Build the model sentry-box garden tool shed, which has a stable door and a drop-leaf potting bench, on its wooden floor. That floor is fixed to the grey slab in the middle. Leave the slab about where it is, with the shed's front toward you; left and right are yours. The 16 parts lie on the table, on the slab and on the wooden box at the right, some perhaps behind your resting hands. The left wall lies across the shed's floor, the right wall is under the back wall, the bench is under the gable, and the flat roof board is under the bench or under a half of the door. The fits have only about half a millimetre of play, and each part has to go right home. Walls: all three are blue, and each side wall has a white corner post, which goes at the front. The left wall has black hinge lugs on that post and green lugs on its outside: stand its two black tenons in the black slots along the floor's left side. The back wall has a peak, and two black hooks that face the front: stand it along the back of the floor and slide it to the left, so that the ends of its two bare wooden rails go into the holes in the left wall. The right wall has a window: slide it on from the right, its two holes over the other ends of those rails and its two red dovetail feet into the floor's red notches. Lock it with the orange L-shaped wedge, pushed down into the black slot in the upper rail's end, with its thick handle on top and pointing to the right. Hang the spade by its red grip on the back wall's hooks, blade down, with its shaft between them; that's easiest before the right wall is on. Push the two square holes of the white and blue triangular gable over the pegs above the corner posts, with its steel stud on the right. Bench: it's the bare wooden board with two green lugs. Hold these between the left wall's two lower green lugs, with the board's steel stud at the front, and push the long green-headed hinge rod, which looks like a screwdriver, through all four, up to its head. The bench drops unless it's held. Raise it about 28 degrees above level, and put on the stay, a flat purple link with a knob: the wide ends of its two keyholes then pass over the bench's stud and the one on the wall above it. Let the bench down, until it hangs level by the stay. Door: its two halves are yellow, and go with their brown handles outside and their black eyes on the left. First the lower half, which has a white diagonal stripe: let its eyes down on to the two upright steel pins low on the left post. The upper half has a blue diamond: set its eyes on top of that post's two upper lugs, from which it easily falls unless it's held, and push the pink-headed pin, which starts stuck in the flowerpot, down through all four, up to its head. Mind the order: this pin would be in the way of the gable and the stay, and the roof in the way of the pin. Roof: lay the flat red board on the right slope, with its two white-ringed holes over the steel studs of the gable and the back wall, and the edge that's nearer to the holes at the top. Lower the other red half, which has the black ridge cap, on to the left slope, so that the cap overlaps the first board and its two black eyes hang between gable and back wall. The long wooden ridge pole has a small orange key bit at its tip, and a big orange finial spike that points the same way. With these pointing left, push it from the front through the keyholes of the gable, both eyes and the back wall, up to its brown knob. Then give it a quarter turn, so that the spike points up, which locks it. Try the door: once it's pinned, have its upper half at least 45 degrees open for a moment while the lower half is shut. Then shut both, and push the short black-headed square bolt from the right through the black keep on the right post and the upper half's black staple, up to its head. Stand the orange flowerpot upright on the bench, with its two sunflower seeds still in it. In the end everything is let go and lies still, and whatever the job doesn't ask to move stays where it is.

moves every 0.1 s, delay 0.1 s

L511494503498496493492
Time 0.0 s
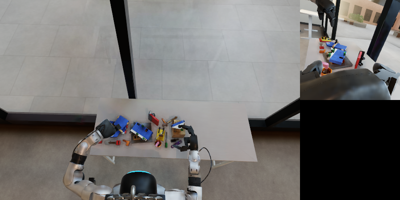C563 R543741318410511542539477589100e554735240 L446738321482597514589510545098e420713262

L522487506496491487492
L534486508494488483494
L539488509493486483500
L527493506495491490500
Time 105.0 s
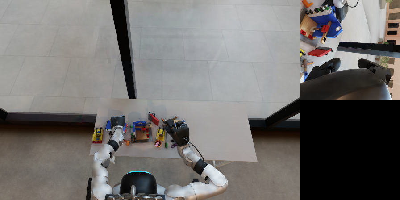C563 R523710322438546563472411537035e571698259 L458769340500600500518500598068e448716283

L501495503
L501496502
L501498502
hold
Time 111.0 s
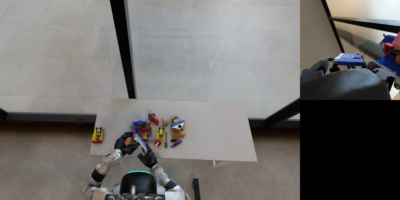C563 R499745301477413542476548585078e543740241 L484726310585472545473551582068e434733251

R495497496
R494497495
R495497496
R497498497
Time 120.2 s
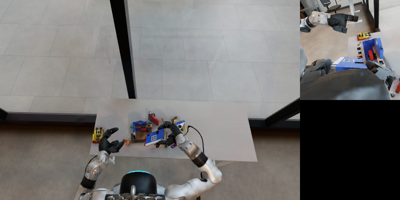C563 R517725314411544488499524597068e568702266 L463723312577467555455532583078e427730241

R507496510508497478490
R507496510508497478490
R506497511508497478490
R507497511508497478490
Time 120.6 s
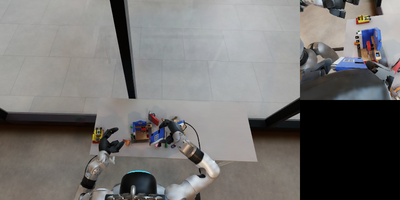C563 R518725316426566485497518598068e565698271 L463723312577467555455532583078e427730241

R506497512509497479490
R506497512509497479490
R505497513509497479490
R504497513509497478490
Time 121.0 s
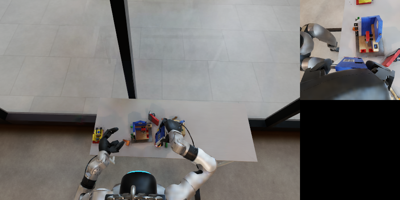C563 R518727317447584485494514599068e561694276 L463723312577467555455532583078e427730241

R504502517509497479490
R502506520509497480490
R497515525508499487490
R492520528507501494490
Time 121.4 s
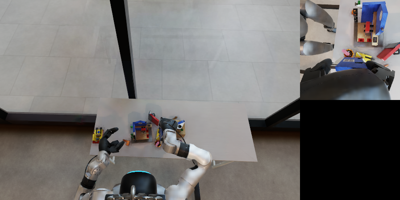C563 R518731320471595486488511599068e556692281 L463723312577467555455532583078e427730241

R493512525507502499490
R492508523506503501490
R492507521506503501490
R491506519506502501490
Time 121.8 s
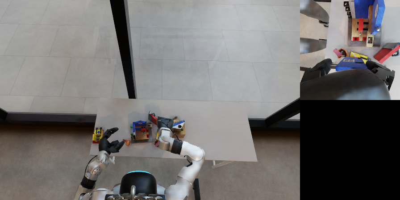C563 R514740324475596486488511599068e550696285 L463723312577467555455532583078e427730241

R494503518506502501490e490501505
R494501516506502501490e491500504
R493503512504502502490
R494504509502502502490
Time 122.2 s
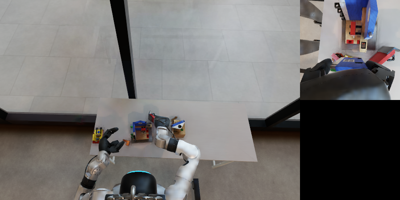C563 R511743328475596489488508599068e547698287 L463723312577467555455532583078e427730241

R497500509503502502490
R496497509503502501490
R494498507502502501490
R493497507503502501490
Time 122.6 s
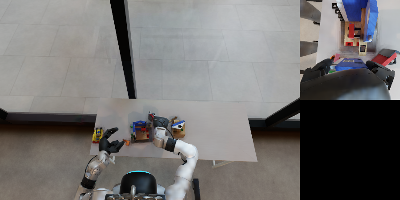C563 R510746328475596489488509599068e545700287 L463723312577467555455532583078e427730241

R494494509504503501490
R496492510505503502490
R497491511505502502490
R499490510505502502490
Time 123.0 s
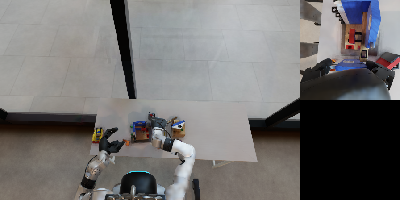C563 R507748328475596488488510599068e543701288 L463723312577467555455532583078e427730241

R500490510504502501490
R500490509504502501490
R500491509504502501490
R499491508504501501490
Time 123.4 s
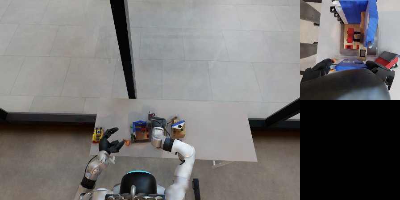C563 R508747328475596488489509599068e542701288 L463723312577467555455532583079e427730241

R499492507504501501490
R499495504
R500498502
hold
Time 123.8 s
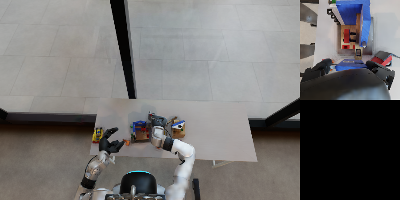C563 R507746330474596492490506599068e543701288 L463723312577467555455532583079e427730241

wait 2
R500500500499500505490
R500499500498500510490
R499499500498500509490
R499500498498500505490
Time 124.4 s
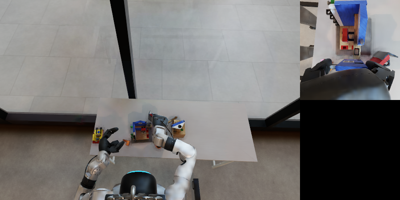C563 R508745331469595493491505599068e544701287 L463723312577467555455532583079e427730241

R498502497498499502490
R499502497
R499502497
R500502497
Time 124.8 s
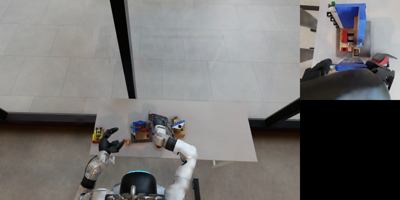C563 R508745331466594492490505599068e545701287 L463723312577467555455532583079e427730241

R500502498
R500502498
hold
hold
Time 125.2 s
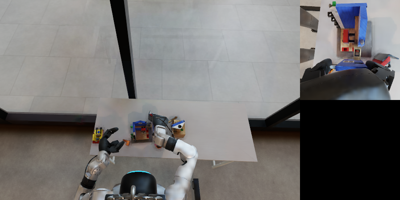C563 R508745331466594491490506599068e545701287 L463723312577467555455532583079e427730241

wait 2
R500500499
R499499498501499501490
R500499498
hold
R496498500
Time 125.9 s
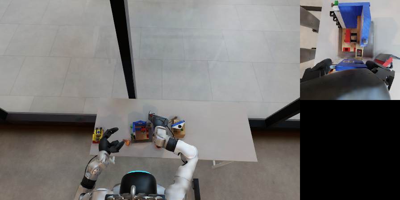C563 R508745330465593491489506599068e545702287 L463723312577467555455532583079e427730241

R494499500
R492499501
R492499501
R492499501
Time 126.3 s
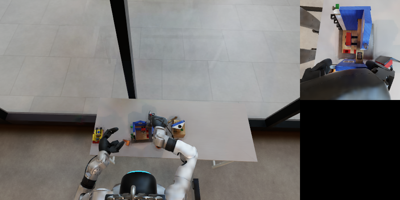C563 R506745329465593490488506599068e545702287 L463723312577467555455532583079e427730241

R493498502
R492498501
R491498501
R490498501
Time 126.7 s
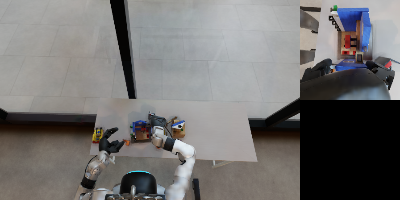C563 R505745330466594491490505599068e543702288 L463723312577467555455532583079e427730241

R489498500
R493499501
R496498501
R496499501
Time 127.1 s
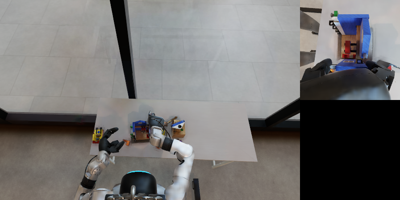C563 R502745330465593491489506599068e541703288 L463723312577467555455532583079e427730241

R494499500
R492499500
R491499500
R490499499
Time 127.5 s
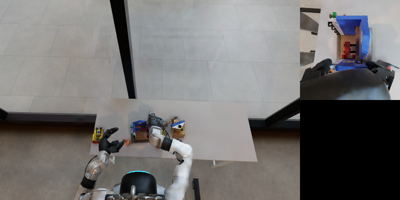C563 R501745330465593491490505599068e540703288 L463723312577467555455532583079e427730241

R491499499
R492499499
R492500500
R493500500
